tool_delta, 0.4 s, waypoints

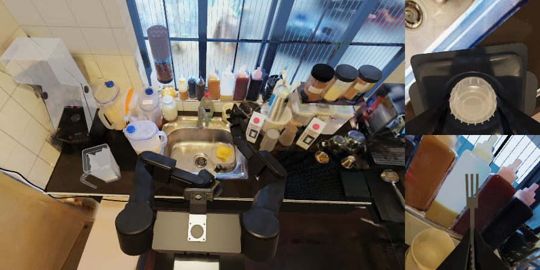R 194 984 826, -3 -10 99, 80 -59 -3, 4. L 40 1164 414, 11 99 12, 75 0 -67, 54. Camera 1381, 0 84 54, 100 0 0

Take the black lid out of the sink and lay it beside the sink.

R501499500500500501539 L500500500500500500515
